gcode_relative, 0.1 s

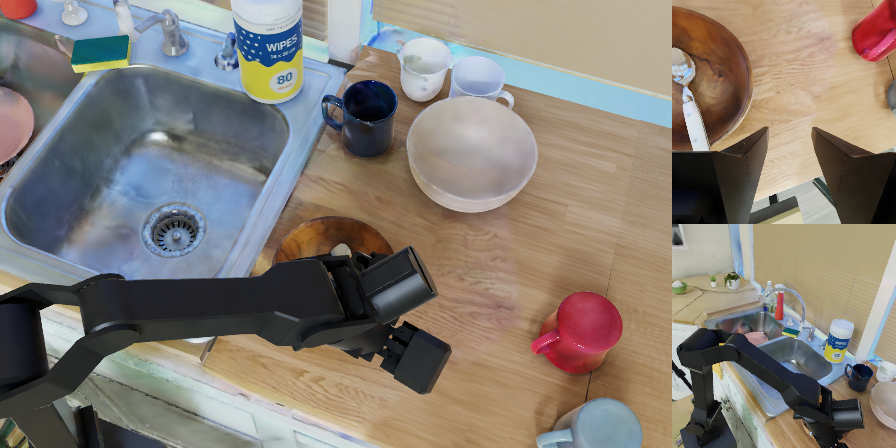R 271 -291 101, 34 -27 -90, -26 -95 18, 39. Camera -33 -339 898, 47 18 -86, 36 -93 0

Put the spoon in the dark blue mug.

G91 G1 X4.4 Y20.7 Z5.4 A2.7 B3.2 C5.4 S39.9
